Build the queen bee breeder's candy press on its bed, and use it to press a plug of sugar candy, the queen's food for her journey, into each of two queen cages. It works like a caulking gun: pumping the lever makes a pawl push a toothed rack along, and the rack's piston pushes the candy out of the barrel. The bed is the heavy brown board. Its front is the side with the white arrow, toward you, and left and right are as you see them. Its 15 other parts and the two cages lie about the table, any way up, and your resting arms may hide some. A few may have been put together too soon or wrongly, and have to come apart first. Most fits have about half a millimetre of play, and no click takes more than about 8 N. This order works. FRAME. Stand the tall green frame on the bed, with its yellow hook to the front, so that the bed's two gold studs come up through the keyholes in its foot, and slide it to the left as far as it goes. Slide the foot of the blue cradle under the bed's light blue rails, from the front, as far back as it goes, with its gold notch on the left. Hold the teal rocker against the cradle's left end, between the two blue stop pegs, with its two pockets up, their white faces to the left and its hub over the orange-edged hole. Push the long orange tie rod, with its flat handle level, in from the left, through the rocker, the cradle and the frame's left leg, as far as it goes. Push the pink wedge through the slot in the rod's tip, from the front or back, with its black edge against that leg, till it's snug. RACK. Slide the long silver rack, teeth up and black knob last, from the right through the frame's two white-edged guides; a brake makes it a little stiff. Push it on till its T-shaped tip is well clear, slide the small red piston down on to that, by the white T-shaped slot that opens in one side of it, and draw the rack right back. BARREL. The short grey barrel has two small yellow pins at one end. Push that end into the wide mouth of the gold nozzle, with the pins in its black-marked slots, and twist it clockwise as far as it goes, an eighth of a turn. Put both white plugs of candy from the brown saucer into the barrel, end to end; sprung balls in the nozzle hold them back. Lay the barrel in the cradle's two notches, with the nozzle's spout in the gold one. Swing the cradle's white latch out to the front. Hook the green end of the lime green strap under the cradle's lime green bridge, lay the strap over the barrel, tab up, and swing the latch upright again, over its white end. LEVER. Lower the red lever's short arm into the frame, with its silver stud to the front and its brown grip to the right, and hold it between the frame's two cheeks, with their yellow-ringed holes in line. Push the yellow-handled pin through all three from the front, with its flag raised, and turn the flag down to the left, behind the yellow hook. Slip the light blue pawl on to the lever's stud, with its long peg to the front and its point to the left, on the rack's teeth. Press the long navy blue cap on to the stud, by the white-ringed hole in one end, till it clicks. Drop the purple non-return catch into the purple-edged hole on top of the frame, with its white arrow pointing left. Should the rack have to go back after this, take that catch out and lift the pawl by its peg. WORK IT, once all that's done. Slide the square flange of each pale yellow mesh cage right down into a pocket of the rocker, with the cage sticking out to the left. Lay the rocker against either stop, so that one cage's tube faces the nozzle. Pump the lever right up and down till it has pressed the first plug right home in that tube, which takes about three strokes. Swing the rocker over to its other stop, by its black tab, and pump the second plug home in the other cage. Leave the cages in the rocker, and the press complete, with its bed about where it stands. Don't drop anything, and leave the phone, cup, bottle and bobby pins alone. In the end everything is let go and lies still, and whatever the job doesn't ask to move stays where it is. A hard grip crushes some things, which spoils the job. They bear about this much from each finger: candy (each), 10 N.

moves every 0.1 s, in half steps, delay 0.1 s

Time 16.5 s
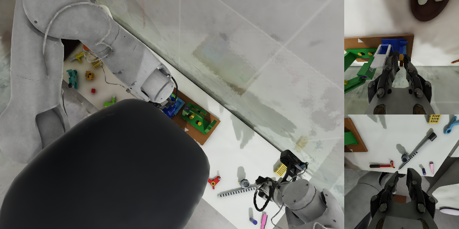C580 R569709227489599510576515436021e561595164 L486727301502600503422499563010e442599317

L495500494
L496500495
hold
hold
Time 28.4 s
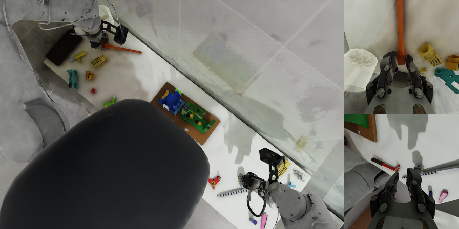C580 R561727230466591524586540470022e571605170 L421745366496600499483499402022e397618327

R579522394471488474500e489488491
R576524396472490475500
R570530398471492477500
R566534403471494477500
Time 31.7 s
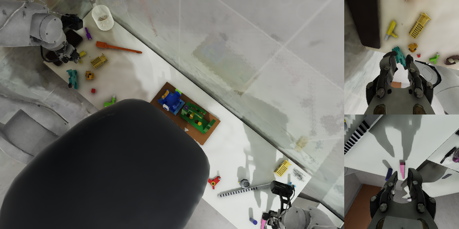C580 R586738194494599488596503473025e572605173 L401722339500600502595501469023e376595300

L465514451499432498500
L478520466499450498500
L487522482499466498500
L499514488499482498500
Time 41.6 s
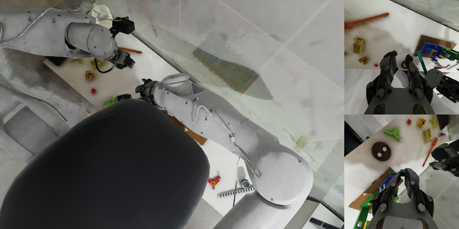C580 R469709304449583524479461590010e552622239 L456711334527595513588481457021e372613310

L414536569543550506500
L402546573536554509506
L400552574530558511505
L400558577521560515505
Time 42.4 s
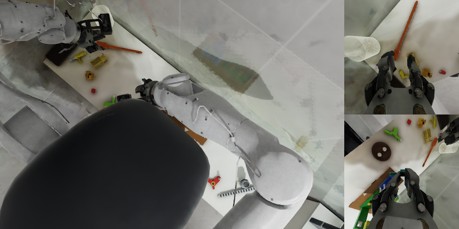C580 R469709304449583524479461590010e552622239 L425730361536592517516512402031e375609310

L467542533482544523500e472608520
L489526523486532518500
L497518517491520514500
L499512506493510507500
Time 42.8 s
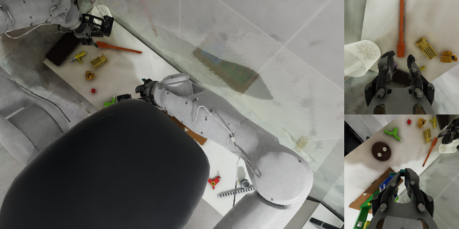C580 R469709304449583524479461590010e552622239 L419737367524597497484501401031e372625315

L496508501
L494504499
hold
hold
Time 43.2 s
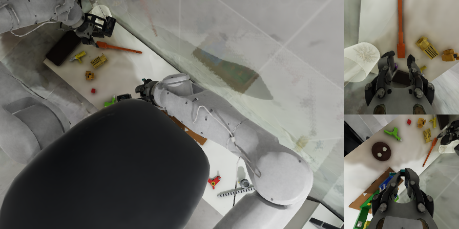C580 R469709304449583524479461590010e552622239 L419738367522597495482499402031e374628317

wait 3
L503518500
L507536500
L504536495
L501530494
L502516499
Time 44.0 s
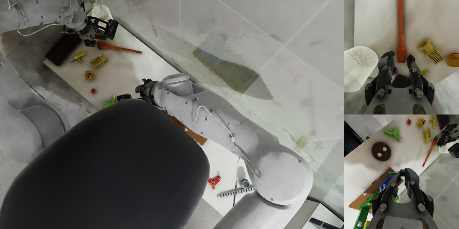C580 R469709304449583524479461590010e552622239 L420744367522597495481499402031e378627320

L499506498
L500500500502498499469
L500500500502498499469
L497500500500500500478e505494504
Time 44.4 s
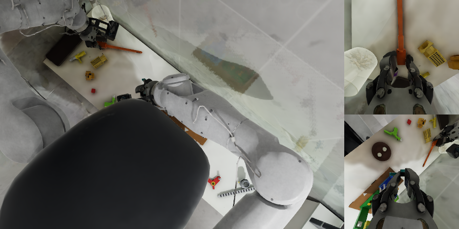C580 R469709304449583524479461590010e552622239 L420745367522597495482499402022e379627321

L498500501500500500478e508494504
L498500501500500500478
R506498501502518503491 L503480500
R512498503503534508491 L504460499
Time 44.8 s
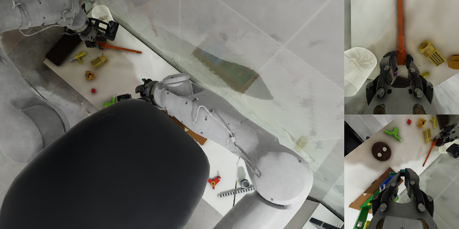C580 R469708305449582525482461590010e552622239 L420745367522597495482499402022e380627321

R523496501503550515491 L545464480503516498490
R528496502505562521491 L580480464505532496490
R529500496504562526491 L592490439502540496490
R525502494504558529491 L588494424499542496490
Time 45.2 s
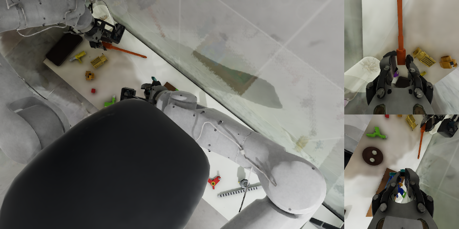C580 R474707307454574548523457587010e559624234 L429739362522597494468502405022e379624320

R520512490503546525491 L571498414495538496490
R513522488502532520491 L557498415495534496490
R512534486501516512491e503512500 L535500433496526498490
R512542486e494496505 L523500449494518499490e519484506
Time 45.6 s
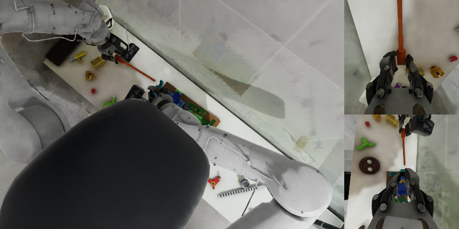C580 R478709306459565564554461574010e565632231 L442739347521597487445501417022e383622322

R511528492 L510500473497510500490e516486506
R508510497 L499502488
hold
hold
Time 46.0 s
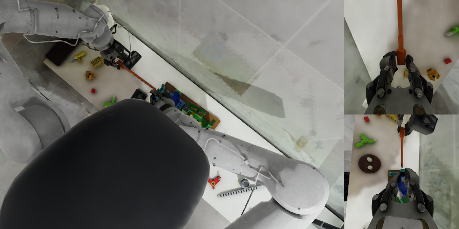C580 R479714305459565564555462574010e564632231 L444739342521597485440500420022e385620322

hold
R504504499
R506508498
R506510495
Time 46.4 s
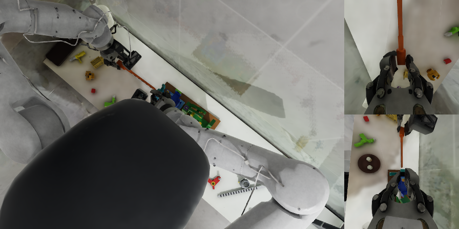C580 R480714305459565564555461574010e564631231 L444739342521597485440500420022e385620322

R506510495e492486503
R505510494e491482504
R506510495
R505508496
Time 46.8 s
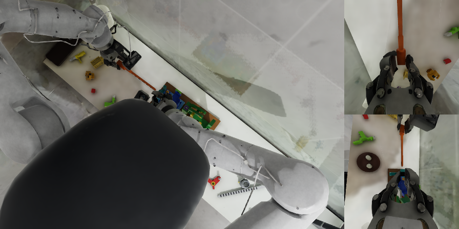C580 R481716304459565565555461574010e563630232 L444739342521597484440500420022e385620322

R502504499
hold
hold
L505498496497500502490
L510498493492500506490
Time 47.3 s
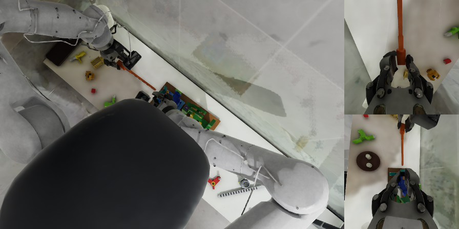C580 R481716304459565564555461574010e563630232 L445739342521597484440500420022e386620323

L510500493490502507490
L507500493492502506490
L502502496495500504490
Le515492504
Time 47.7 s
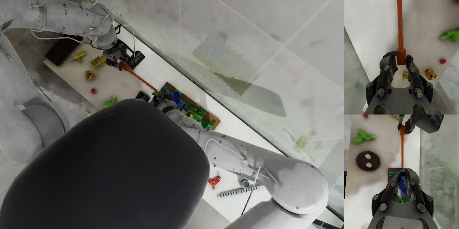C580 R481716304459565564555461574010e563630232 L446738340517596479439493421022e391618325

L503500498e518488504
L506500495
L510500493
L507500493
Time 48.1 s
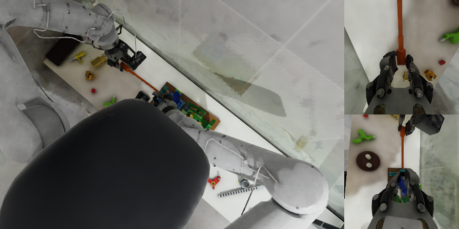C580 R481716304459565564555461574010e563630232 L448738339517596478440492421022e394617326

L509500491
L509500491e518490504
L506502495e517492503
hold
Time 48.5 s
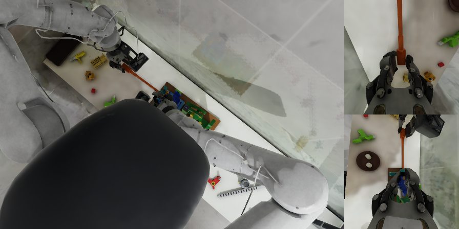C580 R481716304459565564555461574010e563630232 L449738338517596478439493421022e396616326

hold
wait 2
L506500495
L513500491503500498490
L516500488
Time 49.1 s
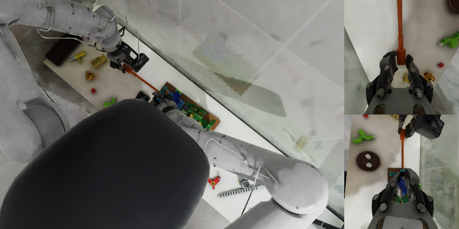C580 R481716304459565564555461574010e563630232 L450738337517596479440493421022e397615326

L515500487
L513500491
L510500490
L509500491
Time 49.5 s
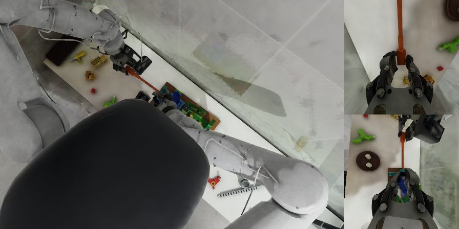C580 R481716304459565564555461574010e563630232 L453738335518596479440494421022e398615326

L509500491
L509500491
L510500490
L508500494
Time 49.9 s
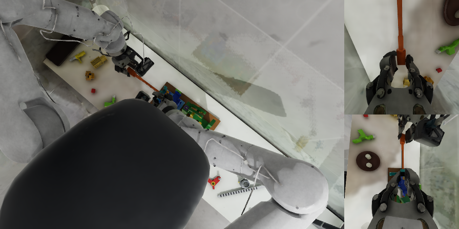C580 R481716304459565564555461574010e563630232 L455738334518596479439494421022e399615327

L503500498
hold
hold
R500498500498500501514
R500498500498500501508
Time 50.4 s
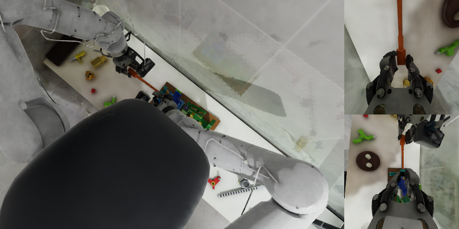C580 R481716304459565564555462574011e563630232 L456738333518596479439494421022e400615327

R500498500500500500505
hold
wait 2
R508488487 L511500492502500499490
R516474474 L521500485
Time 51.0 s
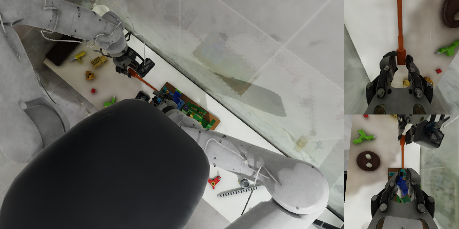C580 R481716303459565564555462574017e564629231 L456738333518596480439494421022e400615327

R531464461501496492500 L528500480
R541460451502490486500 L528500480
R567470435500488480500 L525500480502500499490
R590480423496488478500 L523500481
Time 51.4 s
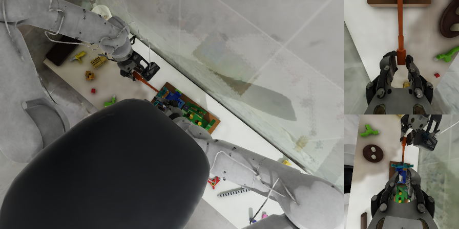C580 R488709294460567562549458577017e568621221 L461738330518596480440495420022e403614328

R599488419493492483500 L518500484
R603490424493496490500 L513500491
R601492425491498494500 L511500492
R604494425489502495500 L511500492
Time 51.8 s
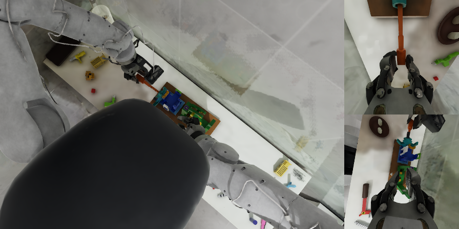C580 R507707277463574556538458582017e574612198 L464738327519596481440496420022e405614328

R602494426490504500500e513516347 L511500492e501506502
R602494426491506501500e506536343 L511500492e500506503
R600494426491508504500 L505500494
R597494426490510507500
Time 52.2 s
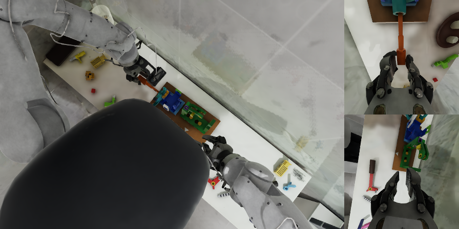C580 R527707261464579549538465585017e575615169 L466738326518596481440496420022e406615328

R599494429490512510500
R599492429489514513500e460572386
R601492432492516516500e457516427
R601492435491516519500
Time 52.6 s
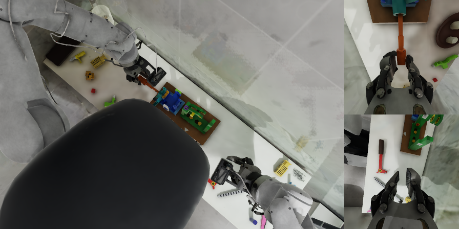C580 R546706244460581543546477586017e569625145 L466738325519596481440496420022e406615328

R603498428485520521500
R594498432486522525500e485460503
R570500447489520523500e495466514
R551506458488518521500
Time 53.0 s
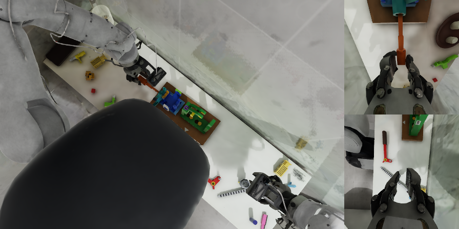C580 R564704232452576543559492580017e565619141 L466738325519596481440496420022e406615328

R522506476492510513500
R510506490
hold
hold
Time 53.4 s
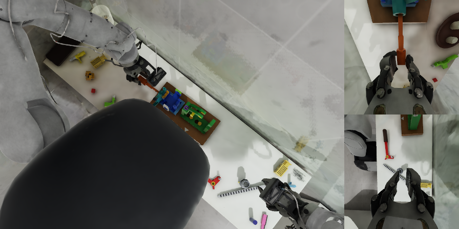C580 R568705228449574543564500577017e565617143 L466738325519596481440496420022e407615328

L511500492
L521500485497500502490
L524500482
L521500485497502502490
L516500488
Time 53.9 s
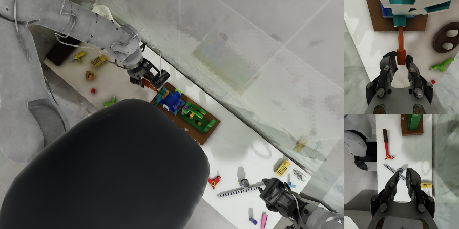C580 R568705227449574543564500577017e565617143 L470738322518596479440494420022e410615329

L514500492
L511500492
L511500492
L511500492
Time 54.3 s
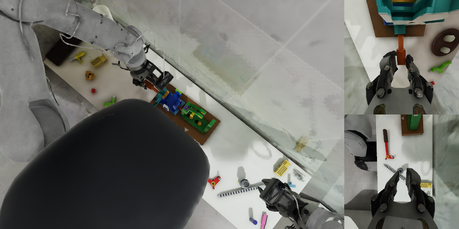C580 R568705227449574543564500577017e565617143 L472738321517596478440493421022e413615329

L511500492
L508500494
L505500496
hold
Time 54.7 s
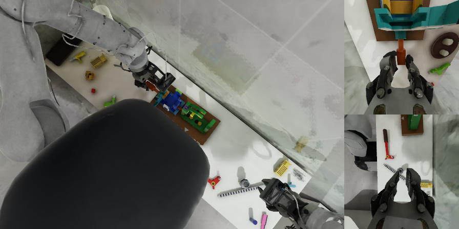C580 R568705227449574543564500577017e565617143 L474738319517596478440493421022e414615329

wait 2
L506500495503500500490
L513500491503500498490
L516500488504500495490
L516500488505500494490
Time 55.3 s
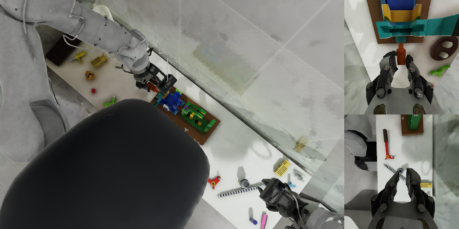C580 R568705227449574543564500577017e565617143 L476738318519596480440495420022e415615329

L515500489
L511500492
L508500494
L508500494
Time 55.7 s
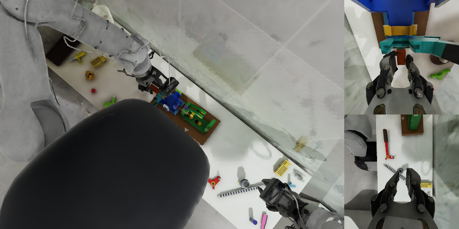C580 R568705227449574543564500577017e565617143 L478738316521596481440498420022e416615329

L505500496
hold
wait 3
L502498499500500500514
L502498499500500500508
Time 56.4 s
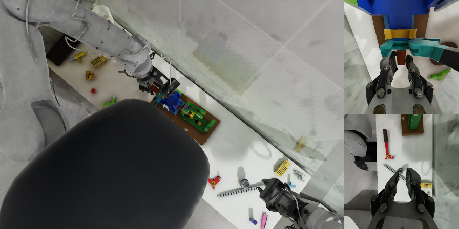C580 R568705227449574543564500577017e565617143 L479738316520596482440498420023e417615330

L502500499500502500506
hold
hold
hold
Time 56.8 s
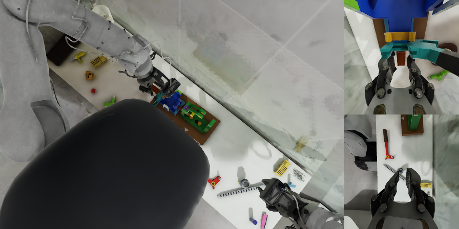C580 R568705227449574543564500577017e565616144 L480738315521596481439498421030e417615329

R508512487487508499500 L494482505
R514522475474518499500 L490464507
R524536458460530496500e494412578 L479444512504508499500
R529546445450536496500e495400610 L465436513508518497500
R530554432445540492505 L427454511514532495500
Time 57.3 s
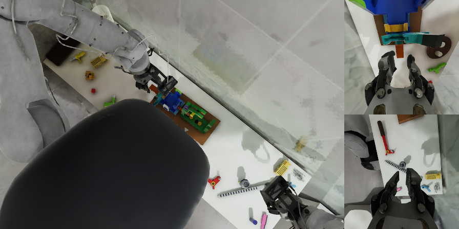C580 R573710222456583535577514563017e564606153 L476730317519596482435499424030e409611327

R531554433449542490505 L395476504519544496500
R529554430450544489506 L385492494515542497500e352532456
R528556433452546488500 L393498491512538496500e353546443
R525558432454548484500 L399506489512536496495
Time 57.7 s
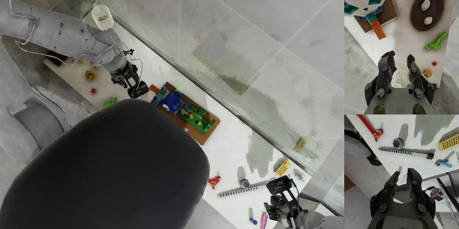C580 R580721209472595516593524527023e564595175 L454727319516598489414508449030e387610319

R525558435457548482500 L404510490512536496495
R516556444464544481500 L394516493513538498495
R512556452469542481500 L378522494514542502500
R502546472477530485500 L381532489512540506500
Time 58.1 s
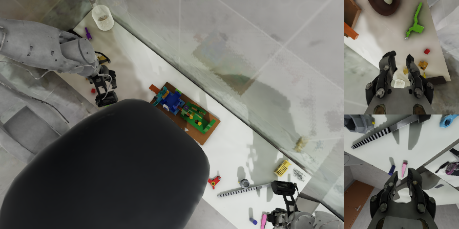C580 R586732198488599496598511487024e565596190 L433730318516599495403515479025e376605309

R496536484483520490500e518526514 L394538490512540506500
R494520495492510496500e512514499 L427540488508532504500
R494508502 L454540494506522505500
L482524496504512502500
